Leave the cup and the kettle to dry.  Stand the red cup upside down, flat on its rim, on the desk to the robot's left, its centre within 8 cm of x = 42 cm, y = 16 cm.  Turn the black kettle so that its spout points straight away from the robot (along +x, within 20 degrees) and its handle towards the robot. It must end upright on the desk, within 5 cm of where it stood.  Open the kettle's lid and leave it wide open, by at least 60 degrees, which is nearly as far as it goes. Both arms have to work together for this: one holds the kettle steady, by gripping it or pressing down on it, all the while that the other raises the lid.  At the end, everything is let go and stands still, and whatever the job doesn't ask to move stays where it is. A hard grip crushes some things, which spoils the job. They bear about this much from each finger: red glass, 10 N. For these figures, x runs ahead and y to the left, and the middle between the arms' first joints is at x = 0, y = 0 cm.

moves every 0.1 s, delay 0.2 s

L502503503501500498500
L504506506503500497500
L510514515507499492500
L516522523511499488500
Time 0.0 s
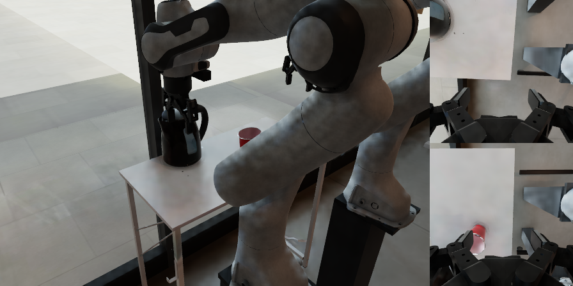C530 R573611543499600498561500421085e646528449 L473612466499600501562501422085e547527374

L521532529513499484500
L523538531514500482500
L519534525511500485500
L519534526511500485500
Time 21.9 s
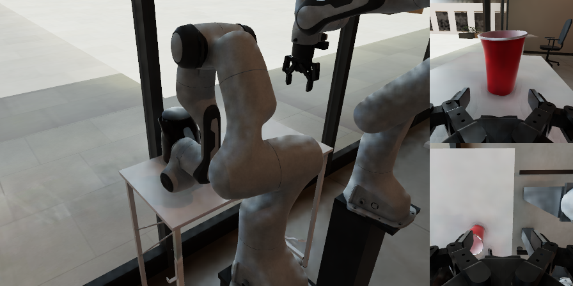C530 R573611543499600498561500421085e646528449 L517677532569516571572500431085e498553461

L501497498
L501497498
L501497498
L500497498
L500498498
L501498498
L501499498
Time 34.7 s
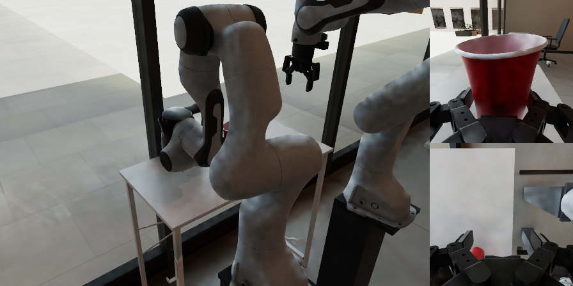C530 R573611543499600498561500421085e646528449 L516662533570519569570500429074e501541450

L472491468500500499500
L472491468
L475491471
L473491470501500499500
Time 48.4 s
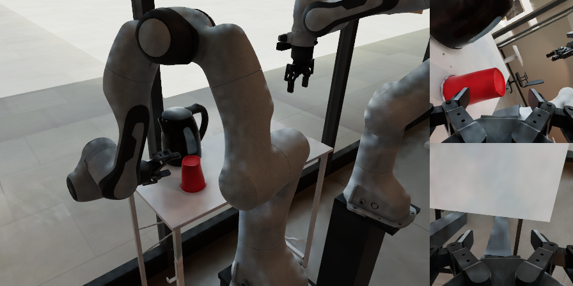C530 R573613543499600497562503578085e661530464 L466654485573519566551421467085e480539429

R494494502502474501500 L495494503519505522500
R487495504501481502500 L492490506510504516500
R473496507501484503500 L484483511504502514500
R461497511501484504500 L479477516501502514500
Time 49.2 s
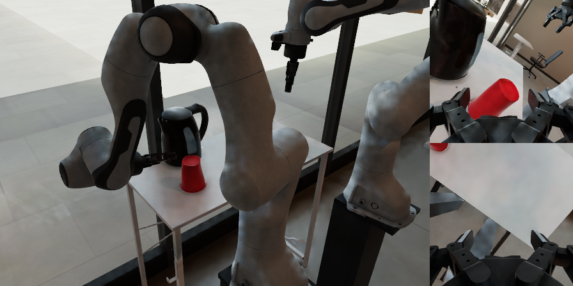C530 R562611543493600499525503597085e661529474 L458648490571528565568450446085e483537427

R443504517498484503500 L471468525495501516500
R443503517498484503500 L471468525495502516500
R443502517499484503500 L470469525495501516500
R442502517499484503500 L469469525495501515500
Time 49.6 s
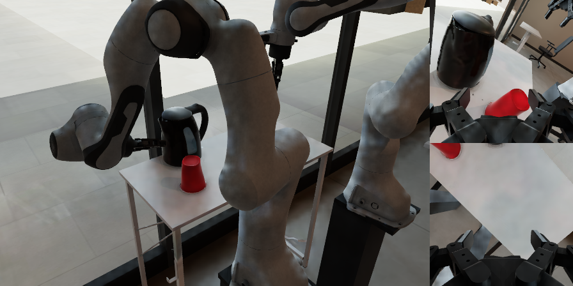C530 R548612546490599497508504600085e651525482 L449640497568540562574459446085e487534426

R442502517499485504500 L469469525496501515500
R442503517499485504500 L469470524496501515500
R443503518499485504500 L468470525496501516500
R443503518500484503500 L468469525496500516500
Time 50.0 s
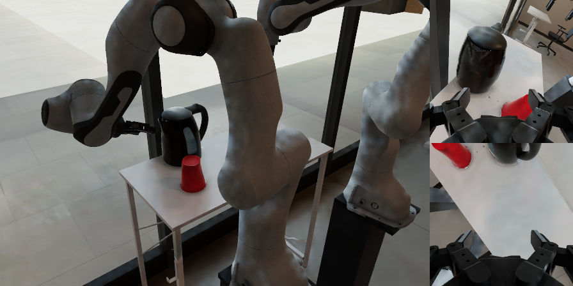C530 R533613548486599494491505599085e638522487 L440632505563551559577468445085e490532426

R442503518500484503500 L467468525496500516500
R456503516501489502500 L477476517497499511500
R456503516501489502500 L479478515497499510500
R454503516501488503500 L479481514497499510500
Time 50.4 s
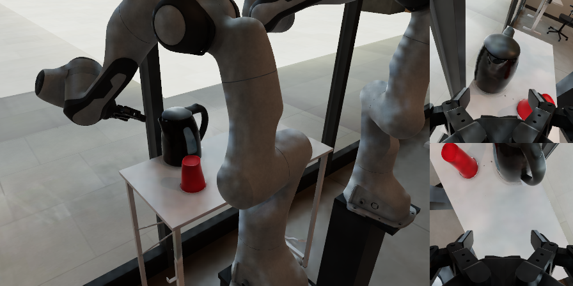C530 R519613551484598491475505597085e624521490 L431624512556561556580478444085e491532427

R448502516500486504500 L477480516497499511500
R445502518501485504500 L479482516497499509500
R443504518501485503500 L483485514498499507500
R443505517501485503500 L485490511498499506500
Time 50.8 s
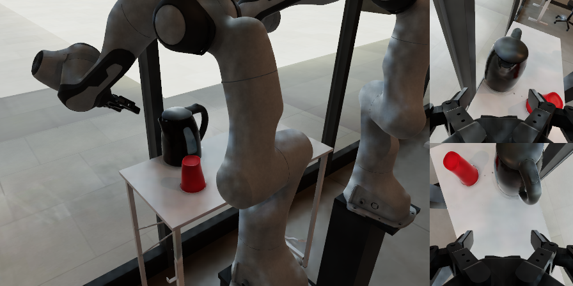C530 R507613553481597488462504593085e611522490 L426618516551567554581484443085e491532428

R457504515501489501500 L488495507498499504500
R461504515500490501500 L490498505498498503500
R465503514500491502500 L493499503499498502500
R467501513499491503500 L494500503
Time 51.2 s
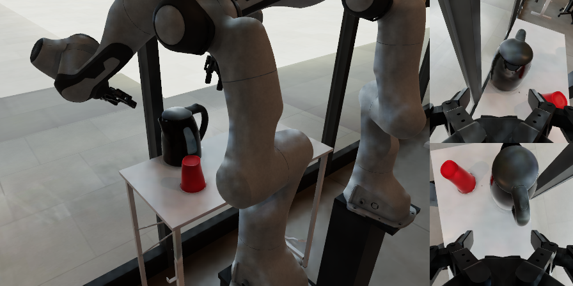C530 R494615555480597487450502587085e597525490 L423616518549569553581487443085e491532428

R470501513499492502500 L495499502
R473502511499493502500 L495499502
R477502510500494502500 L496498502
R480502509500495502500 L497498501
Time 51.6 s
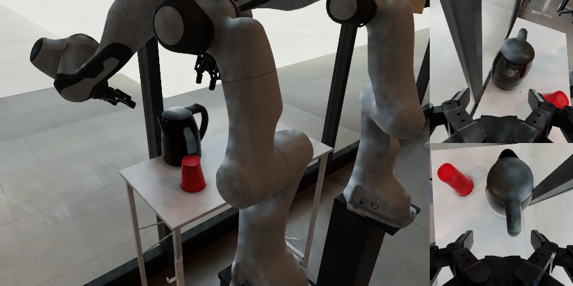C530 R487614557480597485443501582085e590528490 L422616518548570553581487443085e491533429

R482502508499496501500 L499498500
R483501508499496501500 L499499498
R483501508499496502500 L500499498
R483501508499496502500 L500499498
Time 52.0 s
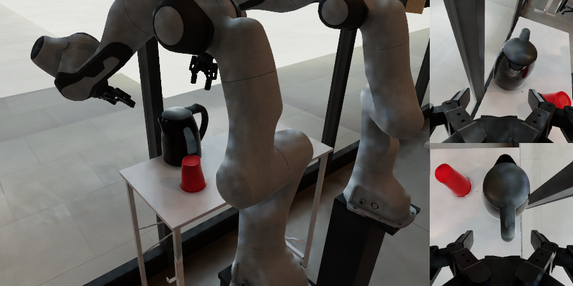C530 R483615557480597484440500580085e586530491 L422616519547571553582488444085e491533429

R485502507499497502500
R489502507
R491502506 L502499500
R493501505 L502499500
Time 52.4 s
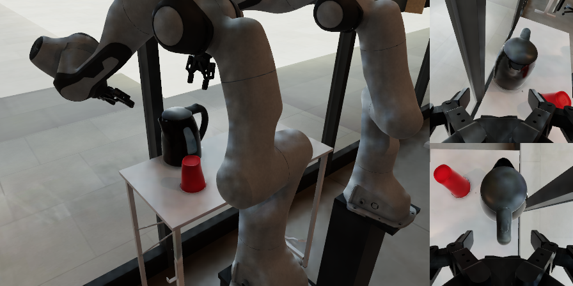C530 R480615558479597484437499578085e584532492 L421616519547571553582488444085e490533429

R493501505
R493501505
R494501505
R496502504
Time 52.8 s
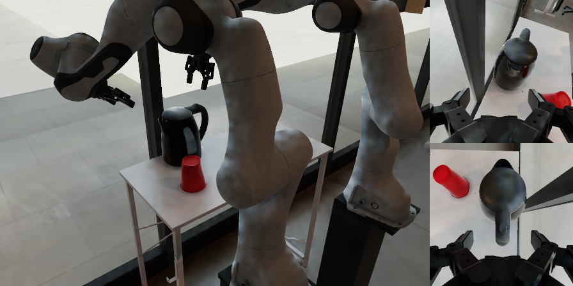C530 R480615559479596483437499578085e583532492 L422616519547570553582488444085e490533429

R498501502
hold
hold
R501498499
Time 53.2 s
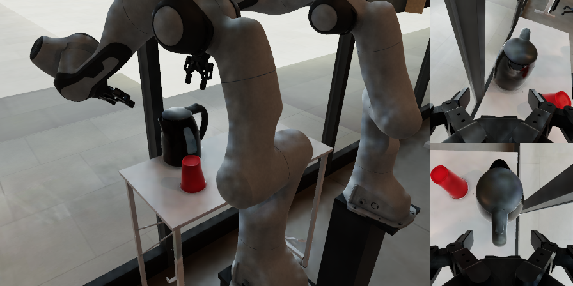C530 R478616560479596483437500577085e581533493 L422616519547570553582488444085e491533429

R501499499
R501499499
R501499499
R501499499
R501499499
hold
R501499499
R501499499
hold
R501499499
R501499499
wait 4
R502506498
R502512498
R503527497
R503538497
R501536499
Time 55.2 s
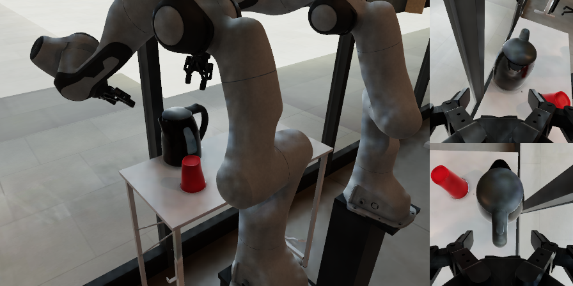C530 R479617559479596482437501578085e581534493 L422616519547570553582488444085e491533428

R500537501501500500500
R499534503
R497532505
R496526506
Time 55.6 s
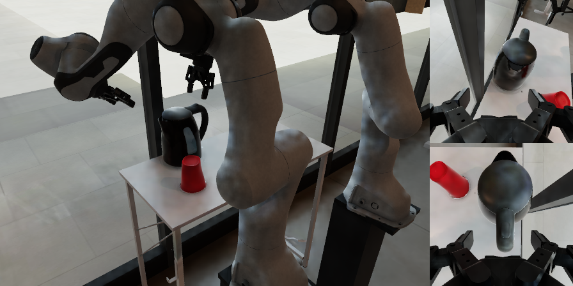C530 R480626557479596481437502578085e581534493 L422616519547570553582488444085e491533428

R495524506
R495521506
R495520506
R495519506
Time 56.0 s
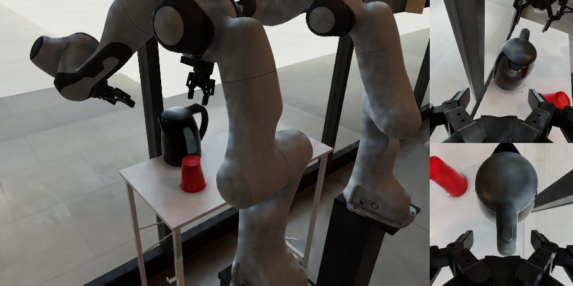C530 R480631557479596481438502578085e579535493 L422616519547570553582488444085e491533428

R495519506
R495519506
R495519506
R495517506
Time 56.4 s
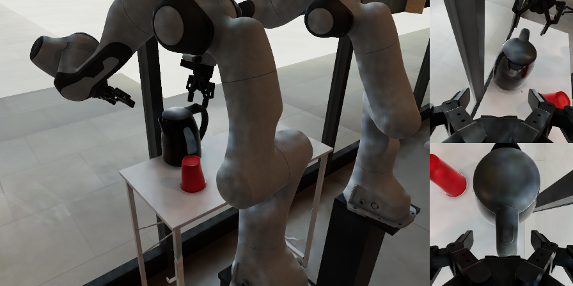C530 R480634557479596481438502578085e578536494 L422616519547570553582488444085e491533428

R496514506
R496512506
R496510506
R496509506
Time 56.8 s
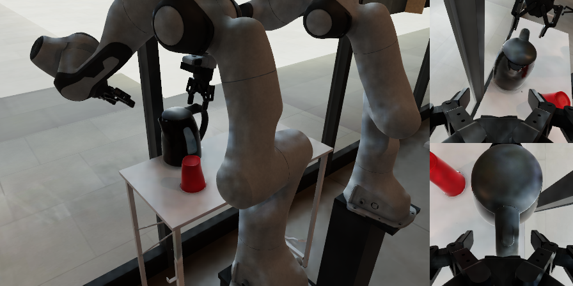C530 R480636557479596481438502578085e578536494 L422616519547570553582488444085e491533428

R496509506
R496509505
R497507504
R498504502
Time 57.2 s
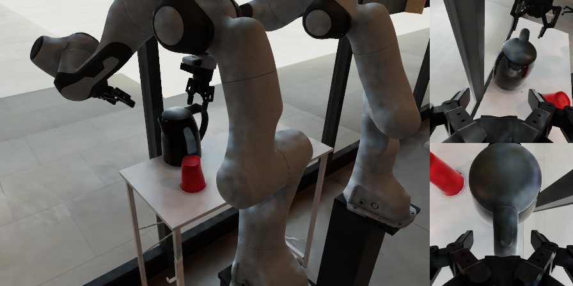C530 R479638558479596482437501578085e577537494 L422616519547570553582488444085e491533428

R498500501
R498497501
R498496501
R499496500
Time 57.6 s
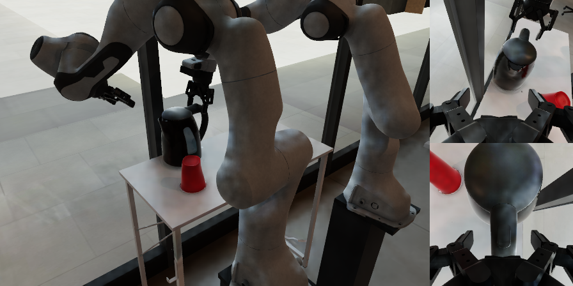C530 R479639558479596483437500578085e576537494 L422616519547570553582488444085e491533428

R500498500
hold
hold
hold
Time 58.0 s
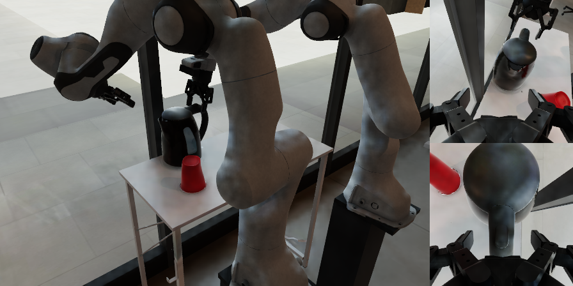C530 R479639558479596483437500578085e576537494 L422616519547570553582488444085e491533428

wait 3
R501500499499500500460
R501499499500501500460
R500499500500501500460
R500499499500500500460
R500499499500500500460
